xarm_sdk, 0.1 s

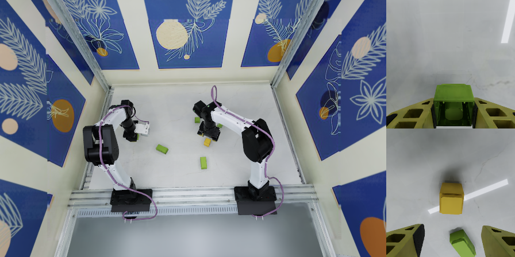R 287 -88 87, -1 -1 -100, -43 -90 1, 54. L 322 323 56, -1 1 -100, -100 1 1, 31. Camera -167 -5 965, 51 0 -86, -2 -100 -1
right.set_servo_cartesian([287.0, -88.2, 86.9, 179.3, 0.6, -25.7])
right.set_gripper_position(489)
left.set_servo_cartesian([321.9, 323.3, 56.0, 179.5, 0.4, -90.9])
left.set_gripper_position(281)

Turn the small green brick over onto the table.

right.set_servo_cartesian([287.9, -87.3, 54.5, 179.6, 0.8, -28.2])
right.set_gripper_position(491)
left.set_servo_cartesian([323.3, 323.3, 35.6, 179.7, 0.1, -90.8])
left.set_gripper_position(0)
